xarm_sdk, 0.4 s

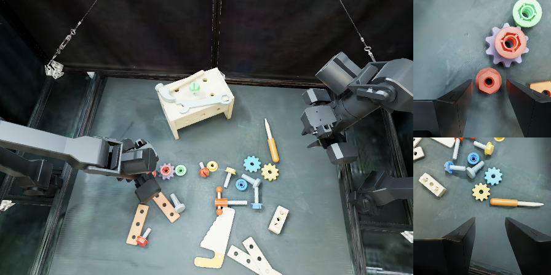R 109 -260 193, -9 33 -94, 97 25 -1, 33. L 52 173 25, 20 -27 -94, -80 -60 0, 39. Camera -182 -18 793, 43 2 -90, 5 -100 0
right.set_servo_cartesian([109.1, -259.6, 192.7, -179.6, -19.9, 104.3])
right.set_gripper_position(329)
left.set_servo_cartesian([52.4, 172.7, 25.0, 180.0, -19.8, -53.0])
left.set_gripper_position(382)

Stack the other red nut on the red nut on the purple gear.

right.set_servo_cartesian([109.1, -259.6, 192.7, -179.5, -20.0, 104.2])
right.set_gripper_position(332)
left.set_servo_cartesian([53.0, 171.6, 16.9, 180.3, -19.4, -53.6])
left.set_gripper_position(158)
